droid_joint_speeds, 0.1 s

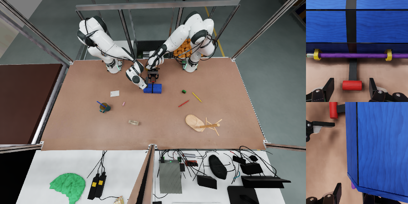R joints 26 23 23 -127 14 131 -50, 256 -127 44, -43 1 -90, 90 -5 -43, 37. L joints -47 30 -30 -127 76 134 -135, 207 18 21, 52 -2 -85, -5 -100 0, 60. Camera 859 38 1039, -33 -2 -94, 0 100 -2

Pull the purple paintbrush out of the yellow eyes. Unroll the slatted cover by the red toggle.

[0.01, 0.03, 0.00, 0.00, -0.01, 0.04, 0.01, 0.58, 0.00, 0.04, 0.02, 0.02, 0.05, 0.01, -0.03, 0.32]
